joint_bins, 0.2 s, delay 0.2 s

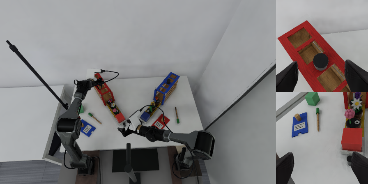R joints 63 81 -38 19 -9 3, 191 51 162, 44 73 -52, 71 -64 -30, 76. L joints -6 105 -89 -4 32 1, 519 250 207, 71 -6 -70, -9 -100 0, 61. Camera -150 -37 1032, 56 -1 -83, -4 -100 -2

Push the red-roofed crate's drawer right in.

134 171 131 134 93 123 219 128 128 128 128 128 128 171
